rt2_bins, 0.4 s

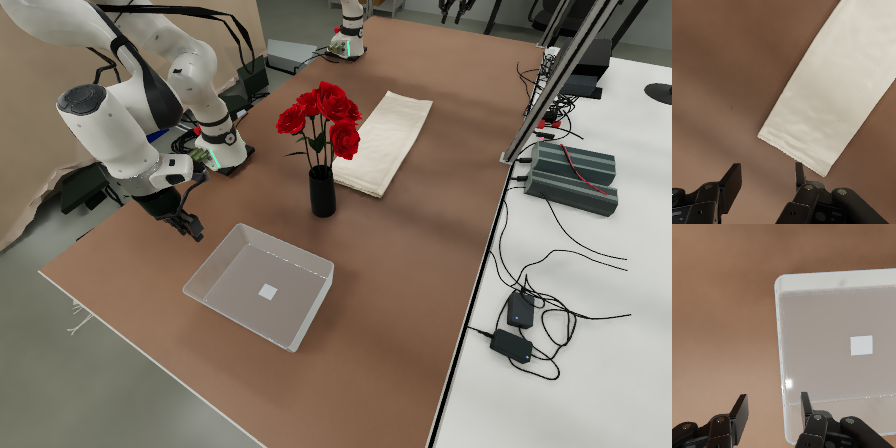R 302 -935 204, 7 1 -100, 100 2 7, 49. L 588 178 372, -6 -4 -100, -80 -59 8, 50. Camera 821 -1088 779, -30 50 -81, 87 49 -2

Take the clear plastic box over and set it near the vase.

0 128 128 129 128 129 128 111 128 128 128 128 128 128 110
